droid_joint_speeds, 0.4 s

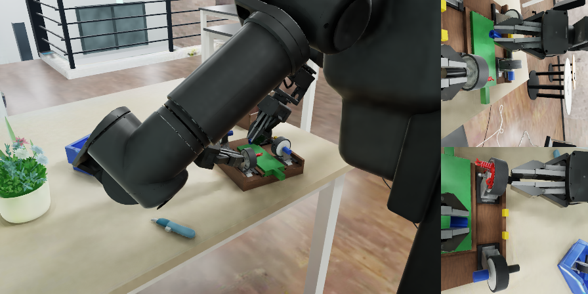R joints -48 -46 70 -126 -45 59 11, 340 -15 92, 15 56 -82, 98 -20 4, 16. L joints -16 56 -48 -100 25 -10 -59, 292 99 86, -18 -89 -43, -98 20 -1, 13. Camera -322 627 551, 69 -54 -47, -62 -79 0

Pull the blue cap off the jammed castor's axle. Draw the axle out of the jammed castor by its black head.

[0.03, 0.02, 0.04, 0.10, 0.05, -0.07, 0.03, 1.00, 0.00, 0.00, 0.00, 0.00, 0.00, 0.00, 0.00, 1.00]
